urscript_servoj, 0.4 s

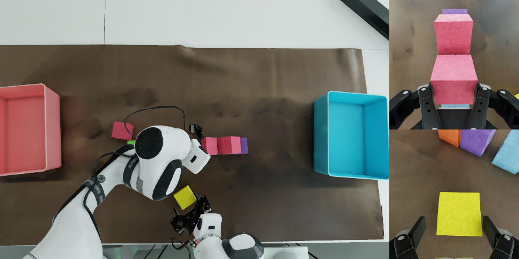R joints -37 -18 90 -154 -36 187 61, 297 26 62, 44 32 -84, 57 -82 -2, 87. L joints -23 16 -20 -114 -21 145 65, 500 -41 122, 2 -42 -91, -100 -5 0, 61. Camera 461 16 899, 13 -3 -99, 0 -100 3
servoj([-0.6523, -0.3142, 1.5623, -2.6822, -0.6277, 3.2718, 1.0685]) # right
rq_move(1) # right
servoj([-0.3944, 0.2827, -0.3534, -1.9901, -0.3677, 2.5281, 1.1409]) # left
rq_move(77) # left

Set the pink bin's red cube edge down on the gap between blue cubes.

servoj([-0.7908, -0.4474, 1.7057, -2.6845, -0.6023, 3.3774, 1.1247]) # right
servoj([-0.3941, 0.2941, -0.3561, -2.0130, -0.3744, 2.5667, 1.1545]) # left
rq_move(193) # left
